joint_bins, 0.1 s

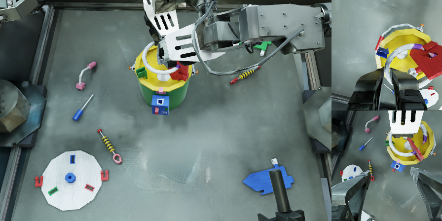R joints 10 1 -7 -28 70 83, 7 -2 308, 35 49 -80, 44 -84 -32, 63. L joints 19 20 -18 -1 88 -2, 142 43 191, 0 0 -100, -94 -34 0, 9. Camera -374 3 836, 44 2 -90, 3 -100 -1

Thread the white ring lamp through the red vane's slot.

128 128 128 128 128 128 255 128 127 129 128 128 122 0
